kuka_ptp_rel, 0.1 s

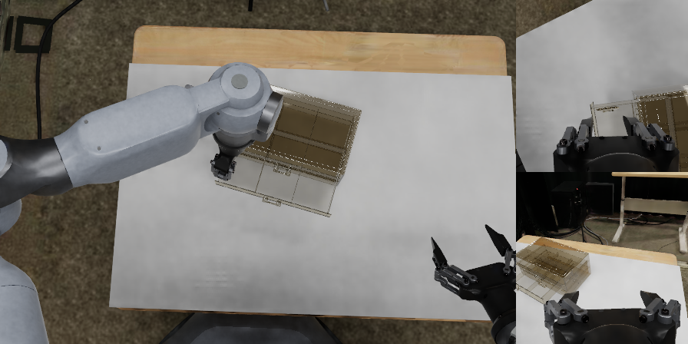R joints -117 72 70 136 25 -33 -37, 300 -322 245, 78 22 -58, 26 -97 -2, 90. L joints -7 -65 58 -86 -165 -41 -87, 425 56 128, -8 8 -99, 93 -36 -11, 45. Camera 158 -6 1263, 22 1 -98, 3 -100 0

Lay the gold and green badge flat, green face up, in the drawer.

L: PTP_REL {A1 0.49, A2 0.26, A3 -0.85, A4 0.56, A5 -0.24, A6 -0.45, A7 -0.05}
L: GRIP(44.3)
